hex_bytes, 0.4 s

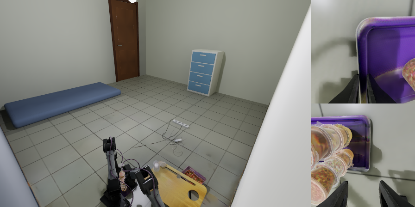R -212 1142 762, -20 95 23, 65 30 -69, 39. L -366 1236 936, 15 98 -10, 69 -17 -71, 10. Camera 1061, 0 44 90, 100 0 0

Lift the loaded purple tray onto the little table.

7F685E89E8007DF8178F18007EA8177D28087FBF29
